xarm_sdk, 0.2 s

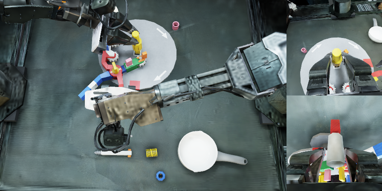R -28 46 125, 47 -1 -88, 4 100 0, 35. L 103 7 195, -4 -87 -49, -100 5 0, 18. Camera -263 -23 776, 33 1 -95, 2 -100 0
right.set_servo_cartesian([-28.1, 45.9, 124.7, 179.8, 27.8, 177.9])
right.set_gripper_position(453)
left.set_servo_cartesian([103.1, 7.4, 194.9, 180.0, -60.9, -92.9])
left.set_gripper_position(233)

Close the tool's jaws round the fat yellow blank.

right.set_servo_cartesian([-28.2, 46.1, 124.7, 179.8, 27.8, 177.9])
right.set_gripper_position(465)
left.set_servo_cartesian([102.0, 8.1, 187.4, 179.6, -60.0, -92.7])
left.set_gripper_position(0)
